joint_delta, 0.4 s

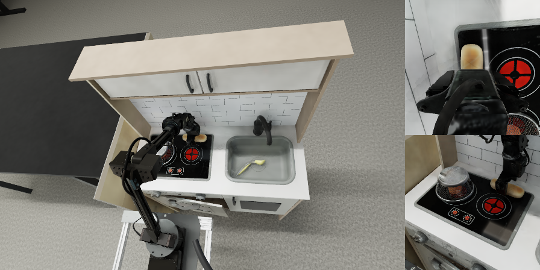R joints -8 23 12 4 47 85, 367 -48 35, 11 0 -99, -99 11 -11, 53. Camera -10 -252 766, 45 20 -87, 7 -98 -19

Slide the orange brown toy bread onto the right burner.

R501515503500477500461
